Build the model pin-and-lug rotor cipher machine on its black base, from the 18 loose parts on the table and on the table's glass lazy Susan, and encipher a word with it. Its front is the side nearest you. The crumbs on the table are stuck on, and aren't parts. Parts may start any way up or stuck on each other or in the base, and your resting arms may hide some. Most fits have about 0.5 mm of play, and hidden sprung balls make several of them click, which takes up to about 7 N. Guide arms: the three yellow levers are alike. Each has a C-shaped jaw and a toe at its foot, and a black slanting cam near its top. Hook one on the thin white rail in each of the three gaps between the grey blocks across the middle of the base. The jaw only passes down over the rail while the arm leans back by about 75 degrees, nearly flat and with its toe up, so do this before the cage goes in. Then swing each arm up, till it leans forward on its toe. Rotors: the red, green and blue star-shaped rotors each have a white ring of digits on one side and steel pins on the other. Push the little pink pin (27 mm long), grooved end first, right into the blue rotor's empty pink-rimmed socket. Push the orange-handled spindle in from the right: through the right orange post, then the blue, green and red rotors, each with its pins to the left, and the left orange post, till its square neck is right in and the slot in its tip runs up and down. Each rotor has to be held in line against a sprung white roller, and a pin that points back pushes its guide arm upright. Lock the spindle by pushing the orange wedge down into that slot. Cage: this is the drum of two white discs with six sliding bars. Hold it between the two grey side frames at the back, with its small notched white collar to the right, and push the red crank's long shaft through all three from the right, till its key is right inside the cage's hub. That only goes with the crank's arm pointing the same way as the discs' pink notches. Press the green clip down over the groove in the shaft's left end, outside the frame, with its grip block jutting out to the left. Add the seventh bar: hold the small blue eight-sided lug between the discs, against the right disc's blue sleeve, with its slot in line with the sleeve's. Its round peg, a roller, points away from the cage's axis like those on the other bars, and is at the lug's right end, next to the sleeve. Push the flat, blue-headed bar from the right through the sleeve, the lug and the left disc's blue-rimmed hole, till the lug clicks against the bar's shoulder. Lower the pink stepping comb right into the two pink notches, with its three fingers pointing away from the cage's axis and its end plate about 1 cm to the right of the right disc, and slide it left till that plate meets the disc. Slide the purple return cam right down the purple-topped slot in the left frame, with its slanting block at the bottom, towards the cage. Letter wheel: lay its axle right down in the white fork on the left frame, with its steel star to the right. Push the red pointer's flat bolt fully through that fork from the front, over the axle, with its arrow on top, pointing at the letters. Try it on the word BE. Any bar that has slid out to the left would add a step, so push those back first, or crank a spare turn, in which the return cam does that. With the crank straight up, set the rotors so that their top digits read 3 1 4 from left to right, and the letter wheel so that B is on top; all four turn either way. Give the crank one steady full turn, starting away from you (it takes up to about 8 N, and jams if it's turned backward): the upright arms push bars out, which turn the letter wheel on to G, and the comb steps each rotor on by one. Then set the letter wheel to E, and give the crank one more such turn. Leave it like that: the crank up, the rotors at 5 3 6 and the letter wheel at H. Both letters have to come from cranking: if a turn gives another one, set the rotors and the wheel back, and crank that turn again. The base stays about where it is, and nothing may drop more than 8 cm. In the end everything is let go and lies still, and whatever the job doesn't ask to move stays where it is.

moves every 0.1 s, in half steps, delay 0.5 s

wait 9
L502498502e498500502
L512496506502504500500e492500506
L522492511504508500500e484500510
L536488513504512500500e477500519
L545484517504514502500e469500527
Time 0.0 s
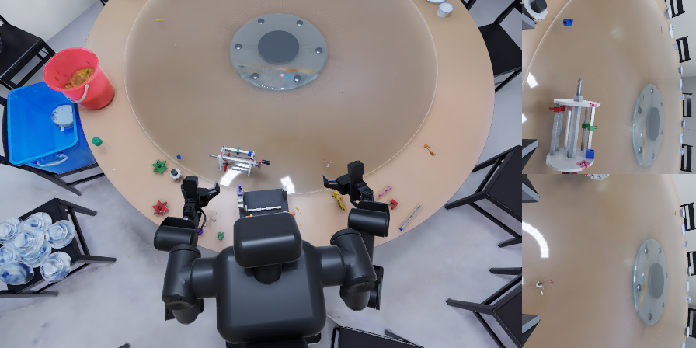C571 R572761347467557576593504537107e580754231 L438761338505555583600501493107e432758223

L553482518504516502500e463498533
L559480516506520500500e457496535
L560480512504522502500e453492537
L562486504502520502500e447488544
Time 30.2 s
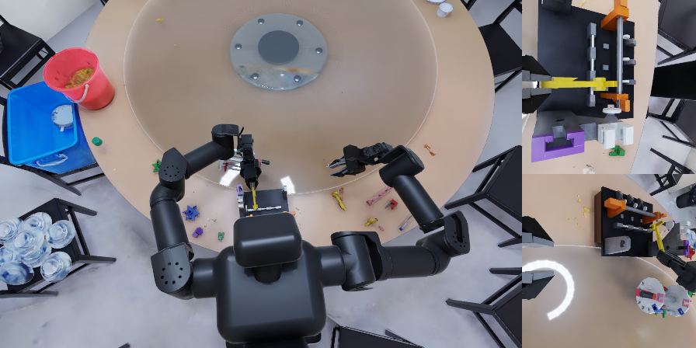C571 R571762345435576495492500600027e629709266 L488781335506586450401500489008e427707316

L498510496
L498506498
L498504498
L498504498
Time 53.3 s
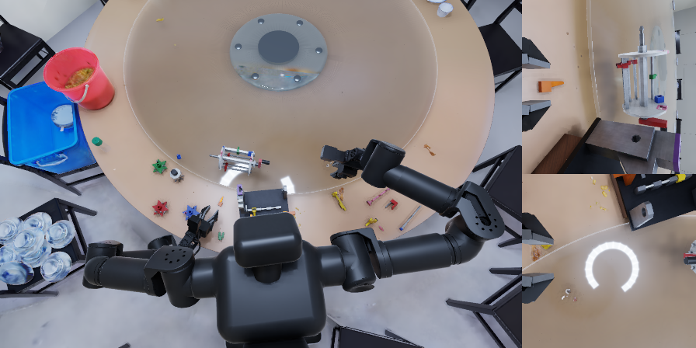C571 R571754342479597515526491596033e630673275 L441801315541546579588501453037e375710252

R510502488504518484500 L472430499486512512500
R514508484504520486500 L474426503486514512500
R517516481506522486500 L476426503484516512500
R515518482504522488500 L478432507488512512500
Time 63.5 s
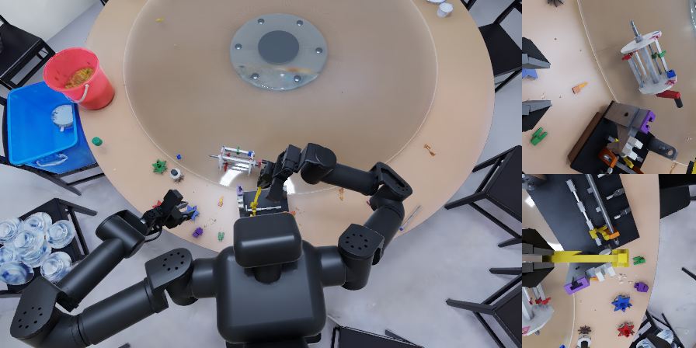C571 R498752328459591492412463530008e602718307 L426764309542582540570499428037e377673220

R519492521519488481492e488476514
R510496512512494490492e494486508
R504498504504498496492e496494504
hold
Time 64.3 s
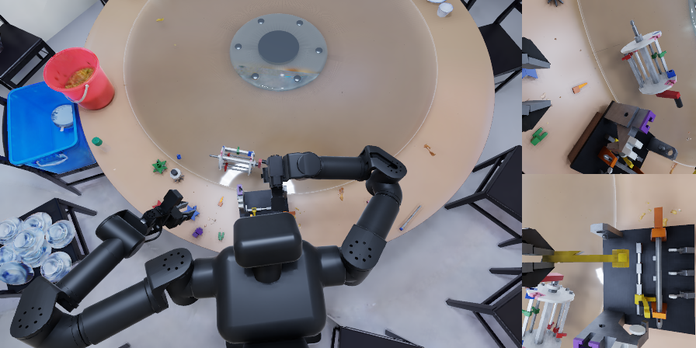C571 R509752336498597524400500492008e595706317 L426764309542582540570499428037e377673220

hold
R500530500
R500560500
R502564494
R502564494e500500500
R500566498e498498502
R506560502
R504550500
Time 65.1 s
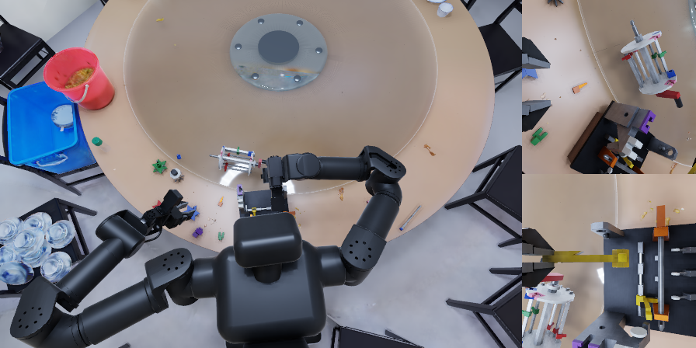C571 R508756337498597525400500492008e595706317 L426764309542582540570499428037e377673220

R502542496
R500534496
R500528498
R500522498
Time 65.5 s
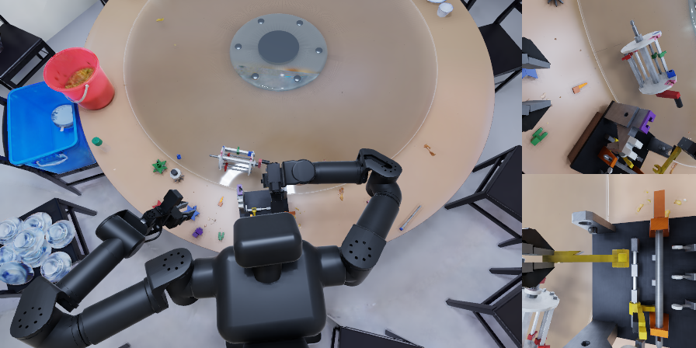C571 R508769336498597524400500491008e595708316 L426764309542582540570499428037e377673220

R500518498e496496504
R500514498e496494504
R500510502
R500510502
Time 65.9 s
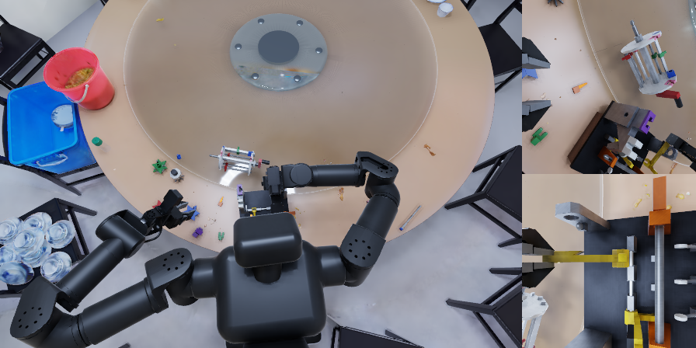C571 R509776336498597524400500492008e594711316 L426764309542582540570499428037e377673220

R500512500
R500512498
R500512498
R498506500
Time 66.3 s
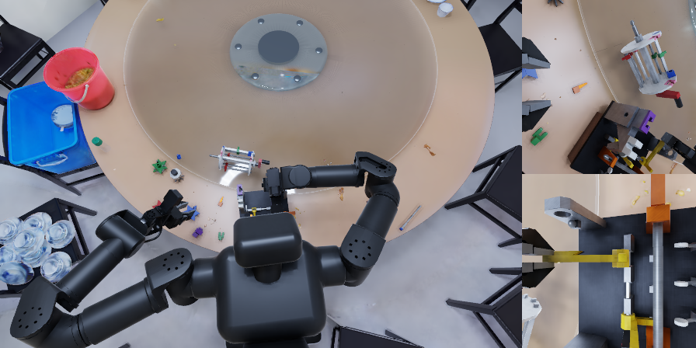C571 R509780336498597524400500492008e594711316 L426764309542582540570499428037e377673220

hold
hold
hold
hold
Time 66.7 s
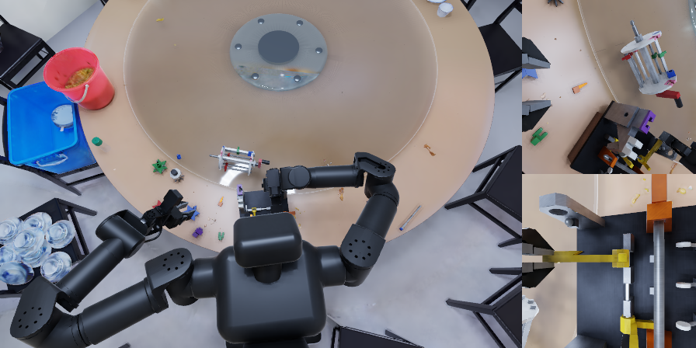C571 R509782336498597524400500492008e594712316 L426764309542582540570499428037e377673220

R500506498
R500512498
R502514498
R502512498
R502510498
R502510498
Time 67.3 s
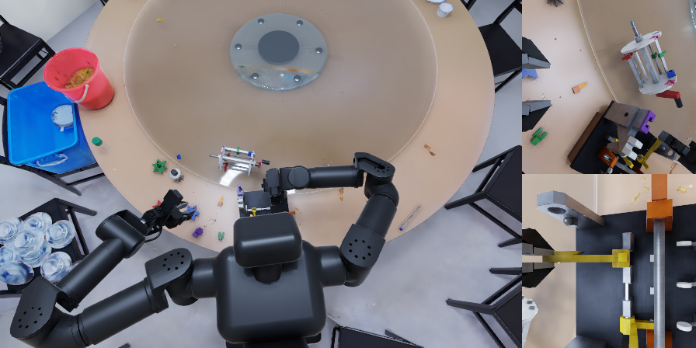C571 R508782336498597524400500492008e593712316 L426764309542582540570499428037e377673220

R502508500
R500506500
hold
hold
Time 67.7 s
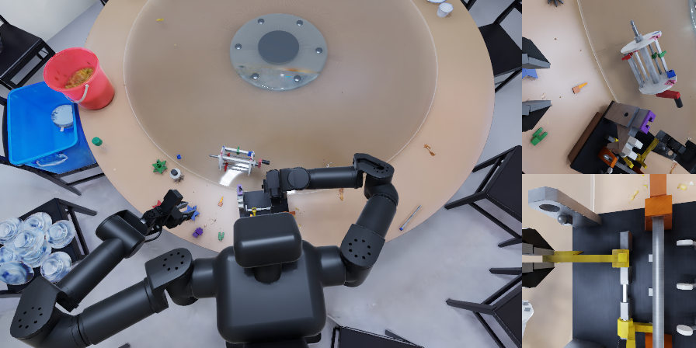C571 R509784336498597524400500492008e593713315 L426764309542582540570499428037e377673220

hold
hold
R500506498
R500510498502500500492
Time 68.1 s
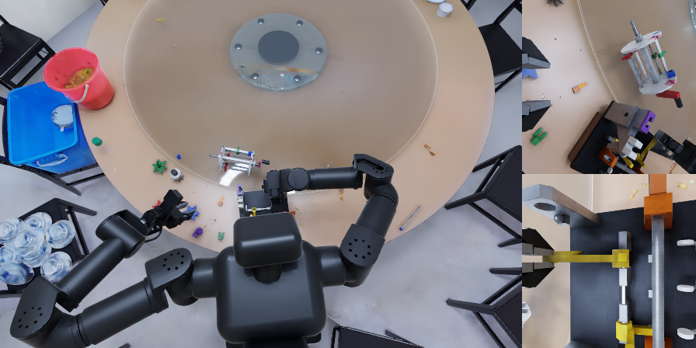C571 R509786336498597524400500492008e593713315 L426764309542582540570499428037e377673220

R500512498
R500510500
R500508500
R500508500
R500510500
R500510500
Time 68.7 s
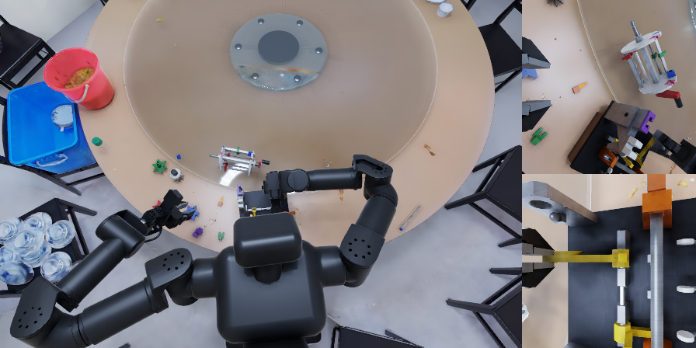C571 R509787335498597525400500492008e593714315 L426764309542582540570499428037e377673220

R500506500
hold
hold
hold
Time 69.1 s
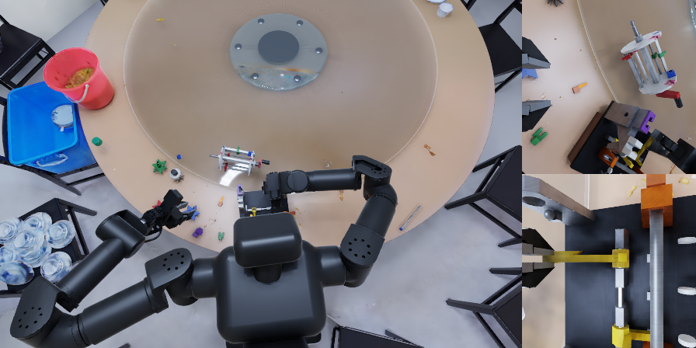C571 R509789336498597525400500492008e593715315 L426764309542582540570499428037e377673220

R500496496508500500506
R500492494516500502500
R502490490518500503500
R502490490518500503500
R502490490518500501500
R502490490518500501500
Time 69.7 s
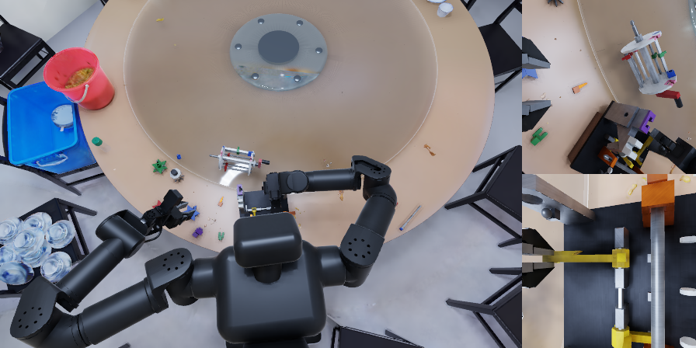C571 R509789336498596526400501492008e593715314 L426764309542582540570499428037e377673220

R502490490518500501500
R502492488518500501500
R502492488518500501500
R502492486516500502500
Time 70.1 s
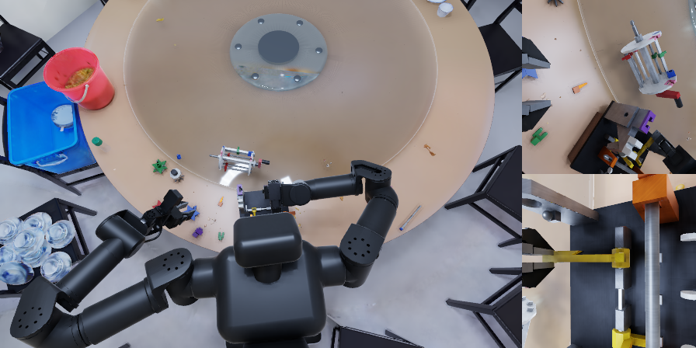C571 R509787335497592540400500492008e595717312 L426764309542582540570499428037e377673220

R502490486516500502500
R502490486518500501500
R502492486518500501500
R502494486516500502500
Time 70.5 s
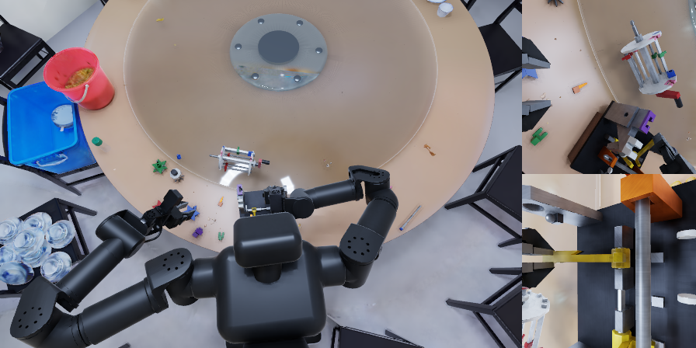C571 R509785334496585553400500492008e595720310 L426764309542582540570499428037e377673220

R502494486516500502500
R502492484518500501500
R502492484518500501500
R502494484516500502500
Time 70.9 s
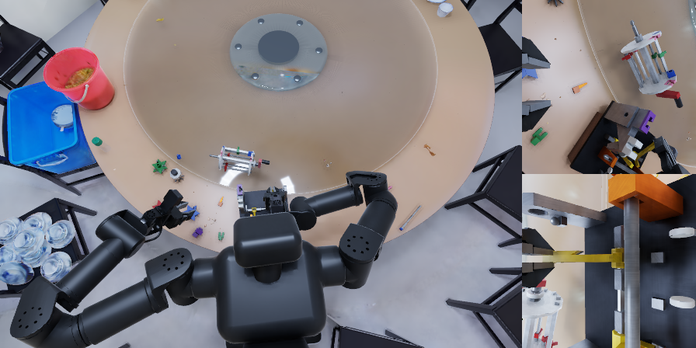C571 R509783332495576565400500492008e595723308 L426764309542582540570499428037e377673220

R502494484508500500500
R502494484
R501494482490500498500
R501496480482498499500e512496494
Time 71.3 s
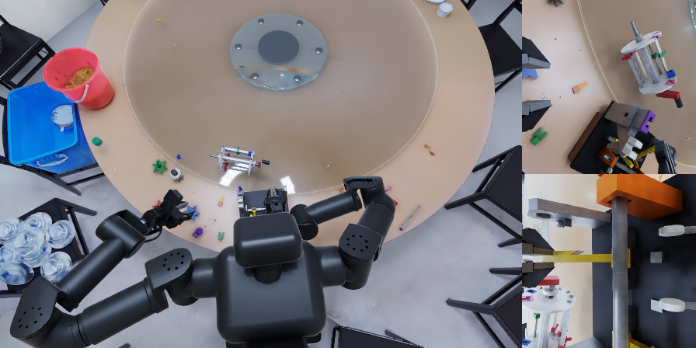C571 R509781330494566575400500492008e595726306 L426764309542582540570499428037e377673220

R501494482478498499500e512494496
R501494482478500499500
R501496482480500499500
R503496480480500497500
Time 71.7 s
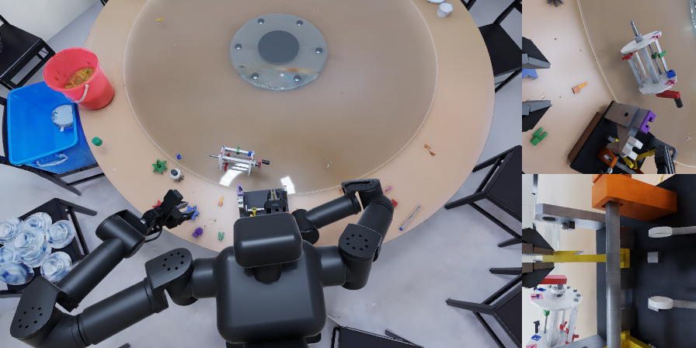C571 R510779327494562578400500493008e595728305 L426764309542582540570499428037e377673220

R503498480478498497500
R501500480478498499500
R501500480480500499500
R503500480480500497500
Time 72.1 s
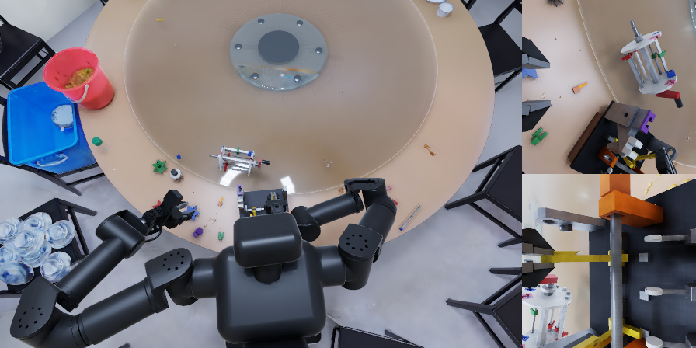C571 R510777324494573568400499492008e596726305 L426764309542582540570499428037e377673220

R503500480478498497500
R501502480480498497500
R501500482480500499500
R501500482480500499500e500474516
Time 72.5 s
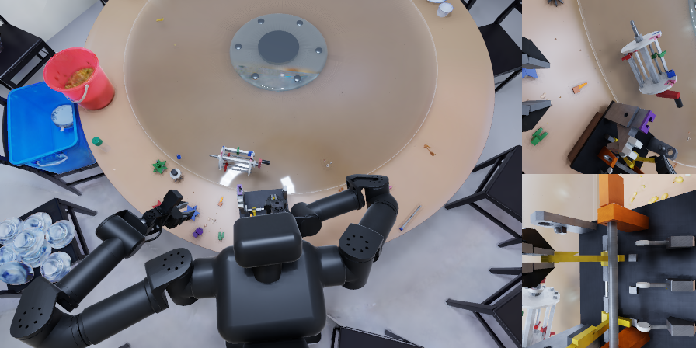C571 R510776321495582557400499493008e597724307 L426764309542582540570499428037e377673220

R502500486482500499500e499472518
R502500488486498498500
R502498492490498498500
R502498494490500498500
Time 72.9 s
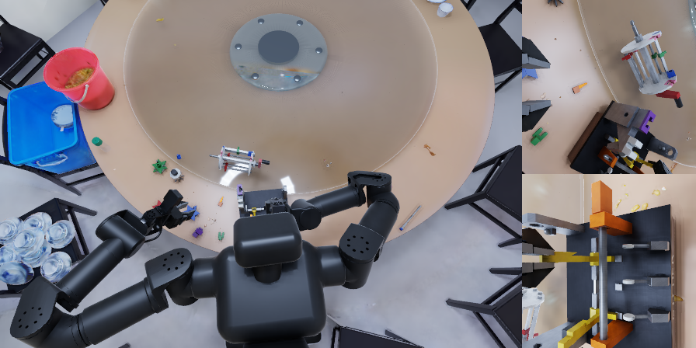C571 R510776317497590544400500492008e597721309 L426764309542582540570499428037e377673220

R500498494488500498500
R500498494488500500500e498476514
R500496498e498474516
R502496502
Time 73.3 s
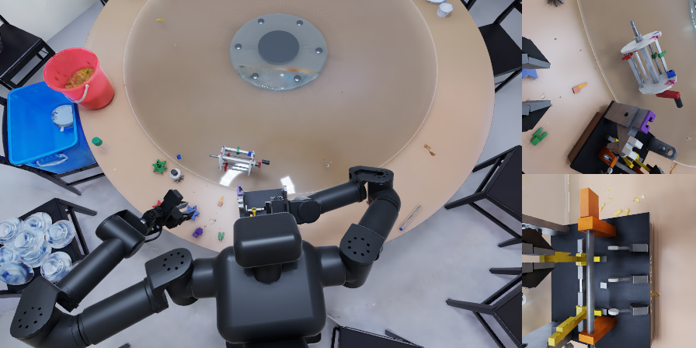C571 R511777313497595532400500492008e597717311 L426764309542582540570499428037e377673220

R500496502
R500496502
R500496502
R500496502
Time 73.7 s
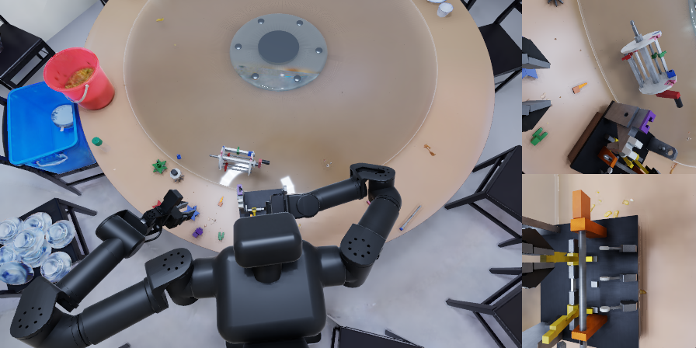C571 R511777312498597524400500492008e597715312 L426764309542582540570499428037e377673220

R500496502
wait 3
R498498500500500500526
R498498500500500500526
R502504498500500498518
R502504498
hold
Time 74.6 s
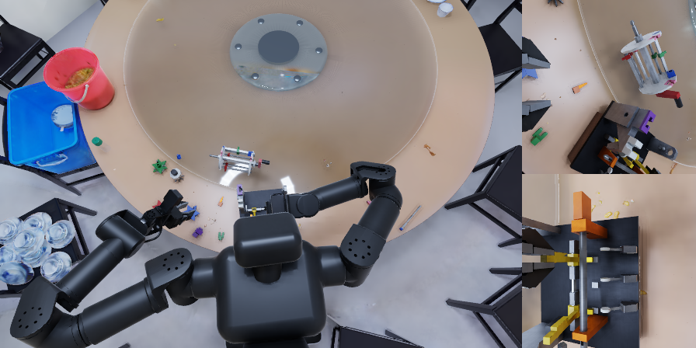C571 R511777312498597524400500492008e597714313 L426764309542582540570499428037e377673220

hold
hold
hold
hold
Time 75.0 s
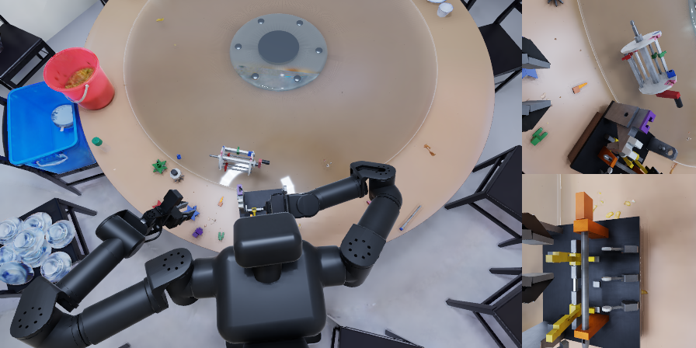C571 R511776312498597524400500492033e597713313 L426764309542582540570499428037e377673220

R500482500
R500462502
R510448514504508500500
R523448523506514498500
R541478529508520496500e522462501
R553508534512526494500e526468495
R551516524508520492500
R551520516506520494500
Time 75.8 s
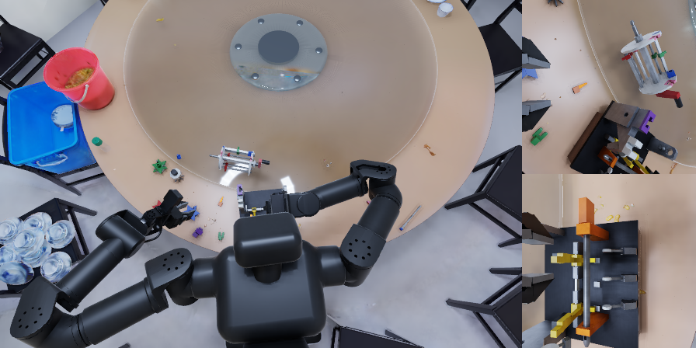C571 R512772312500597524400501493033e597712314 L426764309542582540570499428037e377673220

R559522522510524494500
R560526514508522492500e522490485
R562526512508522492500e520488487
R566522512510520492500
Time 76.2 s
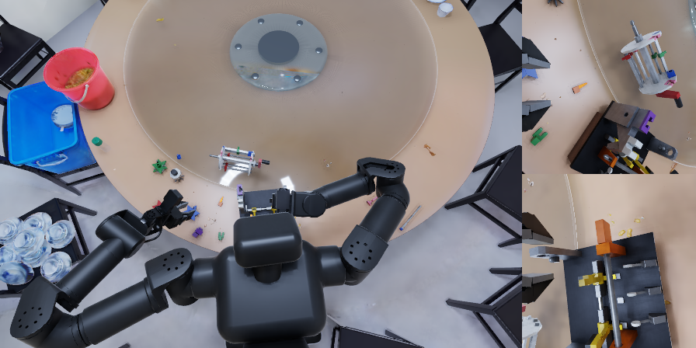C571 R520769318507595529400505509033e601707313 L426764309542582540570499428037e377673220

R570524510510522492500
R570524504508522492500
R572524498508520492500
R572522498510520492500
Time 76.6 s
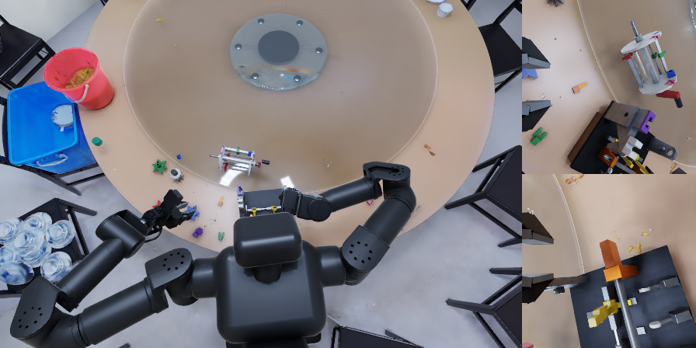C571 R531774322516593534404508525033e606706309 L426764309542582540570499428037e377673220

R548516495504512494500e512492490
R548514491504512494500e514490488
R560510496512514494500
R574516488510518492500
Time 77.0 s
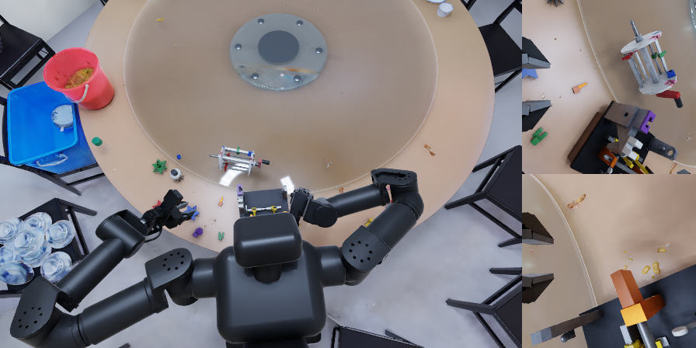C571 R545778324527589538409510540033e611706304 L426764309542582540570499428037e377673220

R550512489504512494500
R548510487506510496500
R560508484510512496500
R573514474508516492500
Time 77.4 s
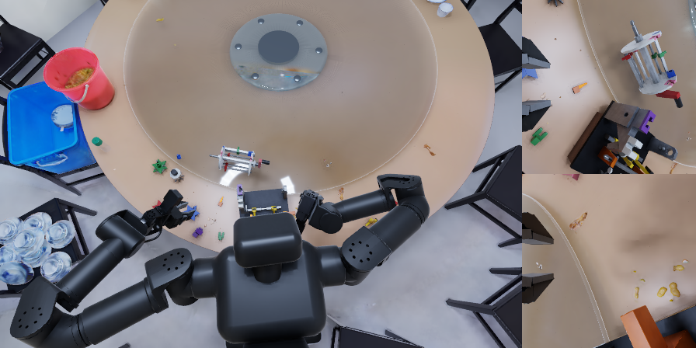C571 R556781324535585540414511550033e615706299 L426764309542582540570499428037e377673220

R547508483506510494500
R545506479506510496500
R559504476510512496500
R571508466508514494500
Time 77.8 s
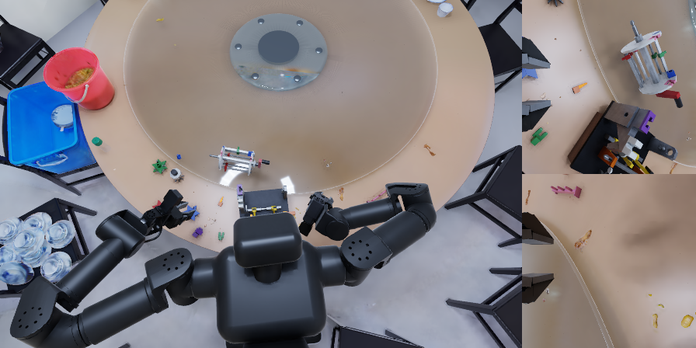C571 R568783322542580543420510559033e620706293 L426764309542582540570499428037e377673220

R545506477504508496500
R543504475504506496500
R555500468510508496500
R567502458508512494500
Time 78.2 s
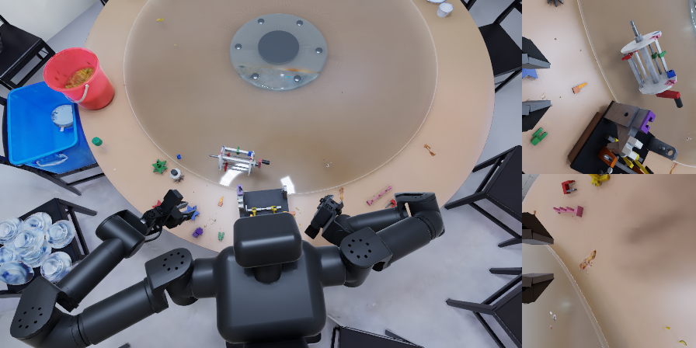C571 R579784318548576544425509566033e624706286 L426764309542582540570499428037e377673220

R541502471504508496500
R539500471506506498500
R551498462508508498500
R559500452506508496500
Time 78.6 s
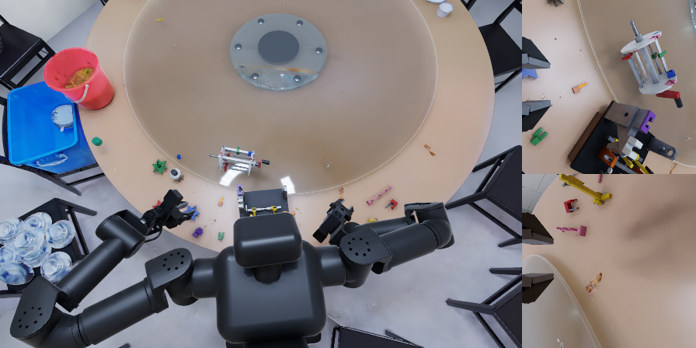C571 R590784313553572545430507571033e628704278 L426764309542582540570499428037e377673220

R539500467504506496500
R533504475502504498500
R532504483504502500500
R531504479
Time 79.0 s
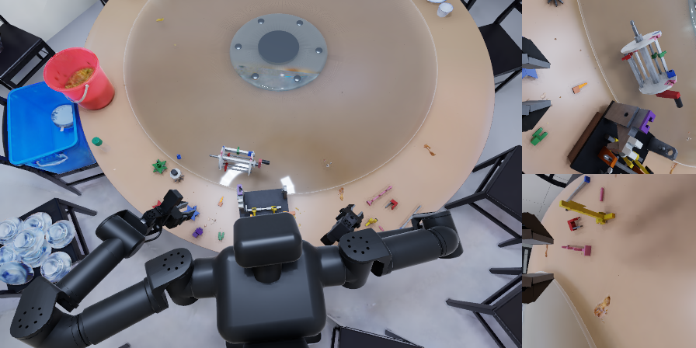C571 R600784307557568546434504575033e630702271 L426764309542582540570499428037e377673220

R524504485502502498500
R522504487
R516504490502502500500
R514502492
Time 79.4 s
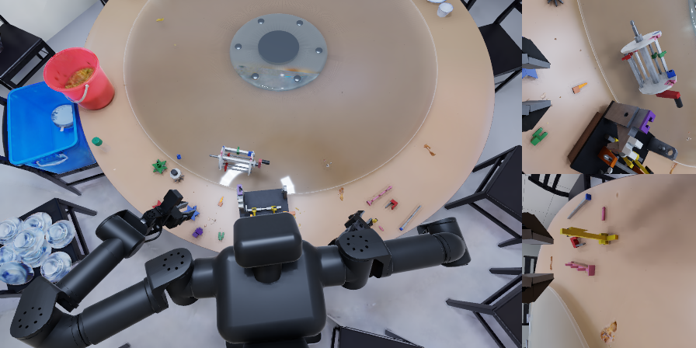C571 R608784301560565547437502578033e632699265 L426764309542582540570499428037e377673220

R510502494
R510500494500502498500
R512500494
R510502496502500500500
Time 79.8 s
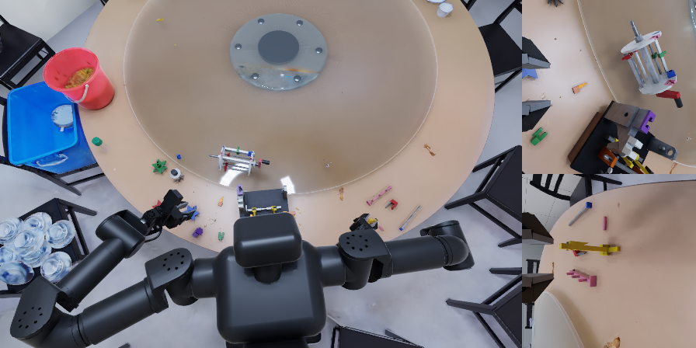C571 R612785298561564547438501579033e632698263 L426764309542582540570499428037e377673220

R508502494
R504500496
hold
hold
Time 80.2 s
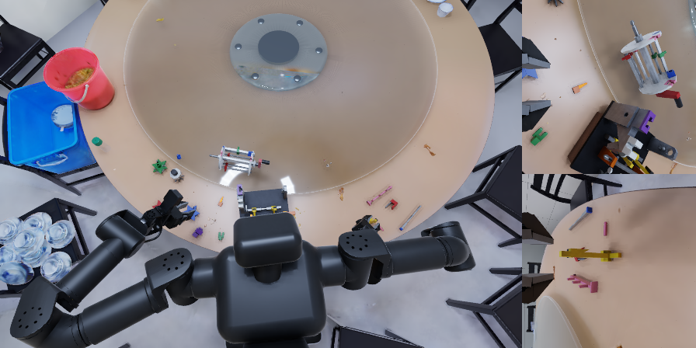C571 R615785297562563547439501579033e632698262 L426764309542582540570499428037e377673220

hold
hold
R508510506
R514518510
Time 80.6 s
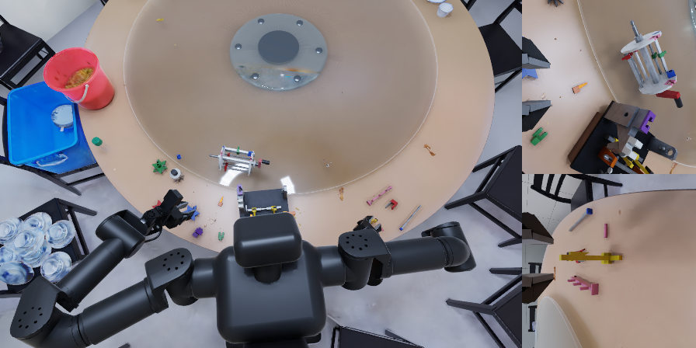C571 R616785296562563547439500579033e632698262 L426764309542582540570499428037e377673220

R514516510502498500500
R512514508
R510512506
R506508506
R506506506
R506506508
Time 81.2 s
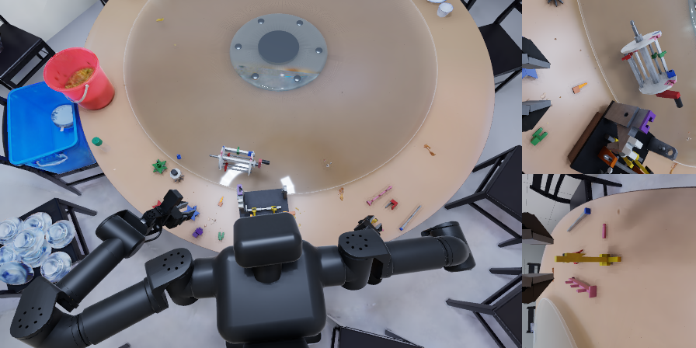C571 R618788297561563547439500579033e632698262 L426764309542582540570499428037e377673220

R506506508
R504506508
R504504506
R502500504
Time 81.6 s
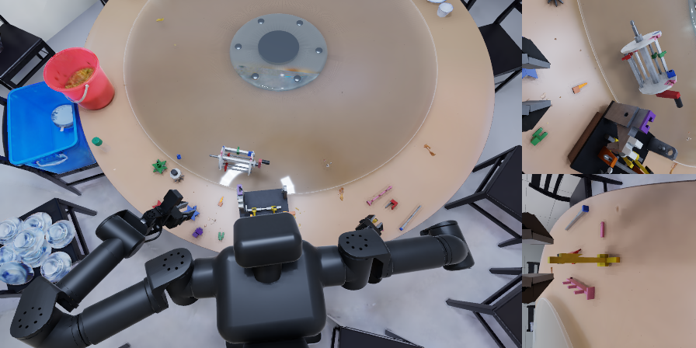C571 R620790298561563548438500579033e632699263 L426764309542582540570499428037e377673220

hold
hold
hold
hold
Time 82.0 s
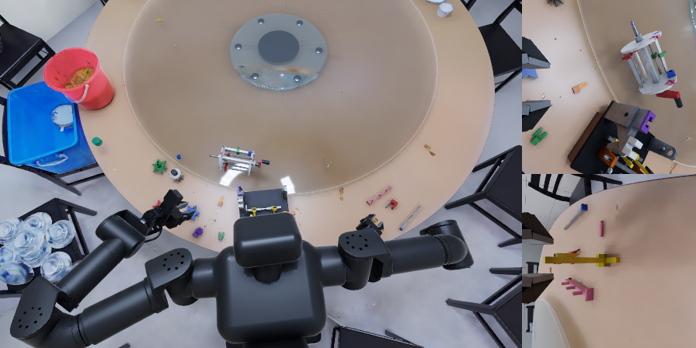C571 R621791299561563548438500579033e632699263 L426764309542582540570499428037e377673220

R500500502500498500466
R500500502500498500466
R500500498500500500479
R500500498500500500492
R498502500500500500492
R500500500500500500492
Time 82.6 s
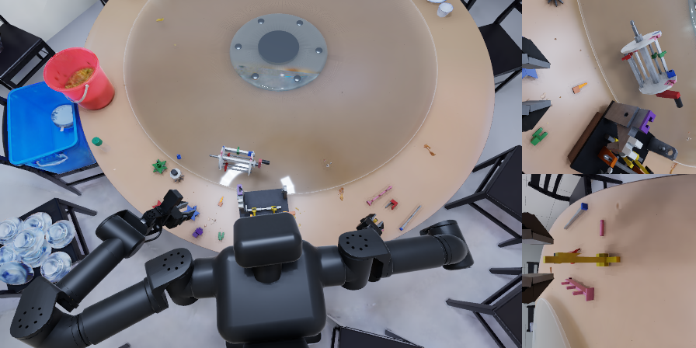C571 R621791299561563548438500579027e632699263 L426764309542582540570499428037e377673220

hold
hold
hold
hold
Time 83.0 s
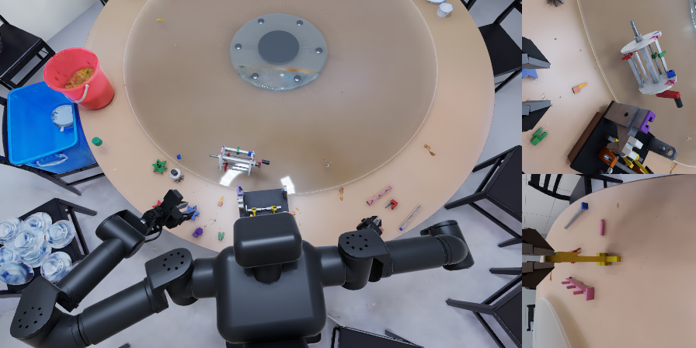C571 R621791299561563548438500579008e632699263 L426764309542582540570499428037e377673220

R500480500
R500460500
R477442519490498504492
R453432533480496507492
R443436548484498510492
R443450548484498510492
